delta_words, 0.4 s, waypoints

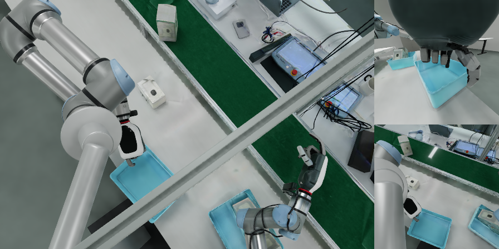R 470 1138 233, -39 -41 82, 62 54 57, 96, tips 39 54 200, 47 167 207, 32 113 125, 3 132 142, -23 143 118. L -276 1374 231, -27 93 -24, 66 0 -75, 88, tips -28 65 201, -35 167 209, -19 114 125, -3 124 104, 16 127 84. Camera 1516, 0 96 27, 100 0 0

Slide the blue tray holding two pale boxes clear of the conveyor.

L right 16 up 29 near 11 tipaway 1 cw 4 tipleft 5 open 8i500500500
